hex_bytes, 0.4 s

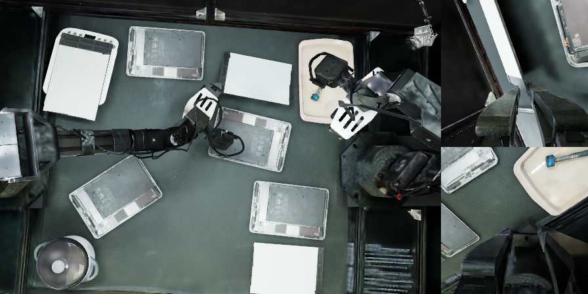R 307 676 119, 1 100 0, 65 0 76, 26. L 38 798 208, 52 56 64, -39 82 -41, 7. Camera 840, 6 100 7, 100 -6 0

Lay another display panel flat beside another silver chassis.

8008008008008008008E580487583C6C97F9815F7B
